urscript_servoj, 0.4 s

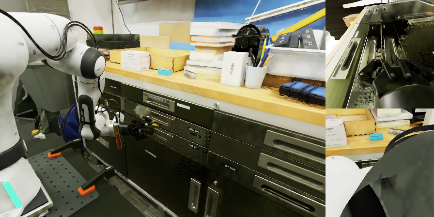R joints 31 85 12 -73 -99 75 73, 590 145 64, 55 -83 6, 11 0 -99, 36. Camera 6 -491 535, 67 64 -38, 69 -72 1
servoj([0.5343, 1.4890, 0.2036, -1.2816, -1.7207, 1.3137, 1.2657])
rq_move(152)

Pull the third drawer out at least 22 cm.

servoj([0.5223, 1.5034, 0.1946, -1.2318, -1.7376, 1.3405, 1.2294])
rq_move(153)
